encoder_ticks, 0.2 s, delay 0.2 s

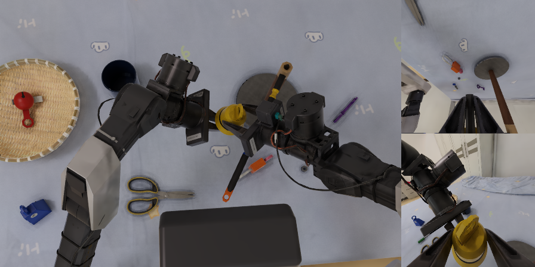R joints 36 93 -64 -9 7 -6, 379 -55 254, 53 66 -53, 69 -70 -18, 48. L joints -36 131 -135 56 -29 -124, 379 -29 191, -8 -70 -71, 100 -9 -1, 11. Camera 168 32 1002, 23 -2 -97, -8 -100 0
2463,3107,1322,1946,2125,1983,48,1642,3536,517,2683,1718,633,11

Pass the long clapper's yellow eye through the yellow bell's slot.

2463,3107,1323,1946,2126,1983,61,1642,3536,517,2683,1717,633,0
